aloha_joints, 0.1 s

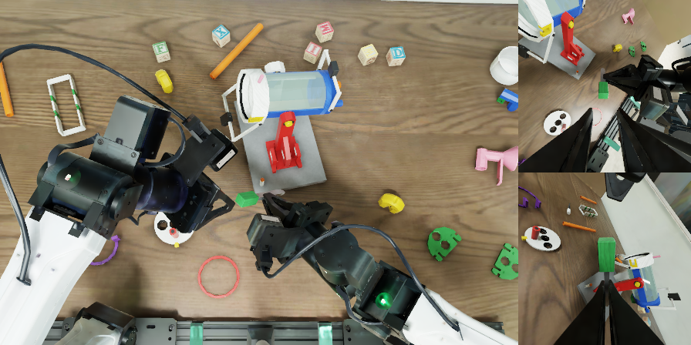R joints 55 53 19 13 14 -43, 219 -9 174, 72 59 -36, 63 -32 71, 5. L joints -22 68 67 -65 34 12, 203 68 242, 11 -64 -76, -68 -61 41, 34. Camera 40 33 856, 32 -3 -95, 0 -100 4
[-0.382, 1.189, 1.169, -1.136, 0.594, 0.210, 0.33, 0.951, 0.933, 0.333, 0.228, 0.240, -0.758, 0.05]

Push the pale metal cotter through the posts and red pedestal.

[-0.416, 1.184, 1.141, -1.089, 0.555, 0.194, 0.32, 0.951, 0.933, 0.333, 0.228, 0.240, -0.758, 0.00]
